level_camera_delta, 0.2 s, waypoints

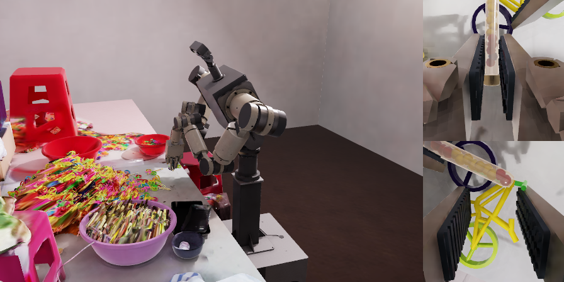R -200 834 1923, -19 96 -20, -71 0 70, 28. L -201 822 1872, -15 89 43, 94 0 33, 8. Base. Camera 898, 0 34 94, 100 0 0

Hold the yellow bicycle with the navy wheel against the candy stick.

R499500500500500500472 L500504500500500500492 B500500500
